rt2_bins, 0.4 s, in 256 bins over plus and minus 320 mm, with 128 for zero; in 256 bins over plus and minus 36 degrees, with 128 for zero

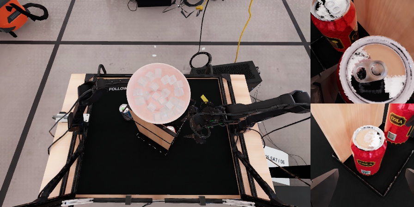R -38 -134 148, -9 76 -64, 99 12 0, 77. L 17 19 120, -59 -21 -78, -32 95 -1, 66. Camera -249 6 924, 41 1 -91, 1 -100 -1

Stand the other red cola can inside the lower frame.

0 128 128 128 128 128 128 9 126 127 126 128 131 124 94
